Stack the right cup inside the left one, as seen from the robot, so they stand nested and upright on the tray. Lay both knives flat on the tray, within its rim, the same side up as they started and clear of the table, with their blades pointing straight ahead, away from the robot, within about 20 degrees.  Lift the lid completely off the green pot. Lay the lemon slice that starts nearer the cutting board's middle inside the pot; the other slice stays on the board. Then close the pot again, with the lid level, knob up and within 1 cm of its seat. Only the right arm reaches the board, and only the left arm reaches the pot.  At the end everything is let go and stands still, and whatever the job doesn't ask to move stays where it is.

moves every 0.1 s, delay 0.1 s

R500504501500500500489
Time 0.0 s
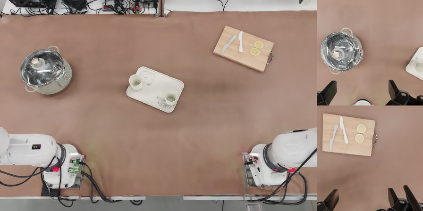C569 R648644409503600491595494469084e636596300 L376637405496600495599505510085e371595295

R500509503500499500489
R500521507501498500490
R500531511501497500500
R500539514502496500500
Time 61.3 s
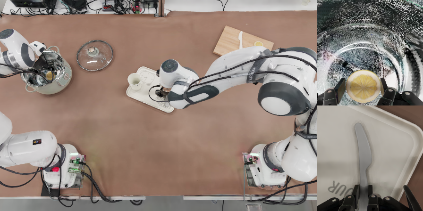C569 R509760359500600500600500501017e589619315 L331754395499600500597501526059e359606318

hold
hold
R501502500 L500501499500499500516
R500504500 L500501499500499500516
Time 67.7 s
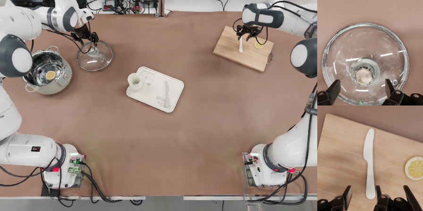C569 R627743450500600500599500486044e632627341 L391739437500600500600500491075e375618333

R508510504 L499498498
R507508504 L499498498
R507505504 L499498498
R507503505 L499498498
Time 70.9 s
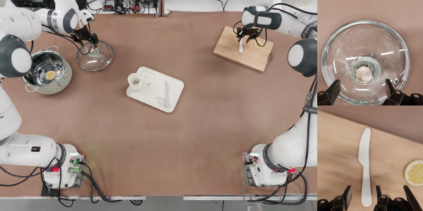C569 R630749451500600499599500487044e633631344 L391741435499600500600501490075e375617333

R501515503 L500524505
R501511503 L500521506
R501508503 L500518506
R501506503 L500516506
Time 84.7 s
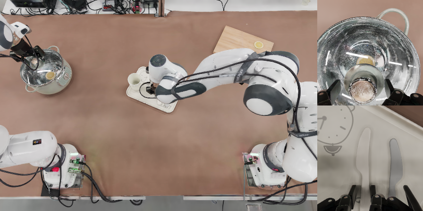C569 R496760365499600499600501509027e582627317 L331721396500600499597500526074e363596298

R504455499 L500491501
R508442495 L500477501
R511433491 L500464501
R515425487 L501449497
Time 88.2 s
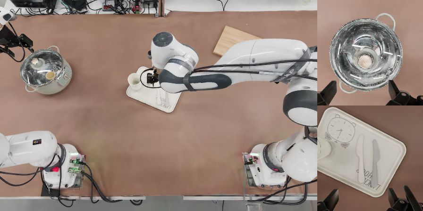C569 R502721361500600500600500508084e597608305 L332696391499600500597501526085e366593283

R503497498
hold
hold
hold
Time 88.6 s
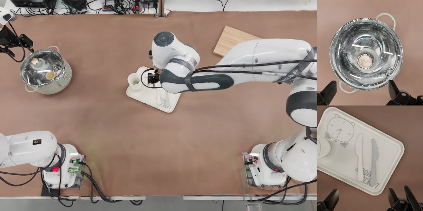C569 R503720360500600500600500508084e598607304 L332696391499600500597501526085e366593283

hold
hold
hold
hold
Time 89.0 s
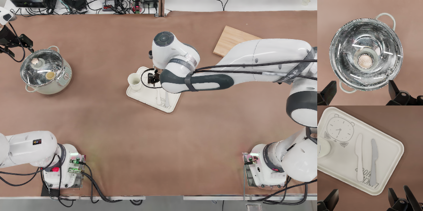C569 R503720360500600500600500508084e598607304 L332696391499600499597501526085e366593283

hold
hold
hold
hold
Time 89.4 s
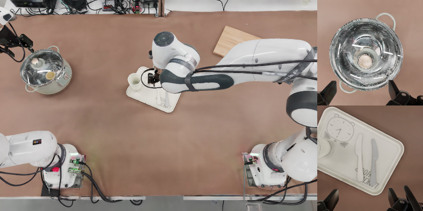C569 R503720360500600500600500508084e598607304 L332696391499600500597501526085e366593283

hold
hold
hold
hold
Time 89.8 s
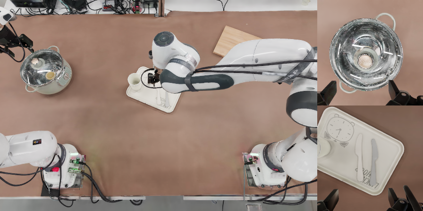C569 R503720360500600500600500508084e598607304 L332696391499600500597501526085e366593283

done
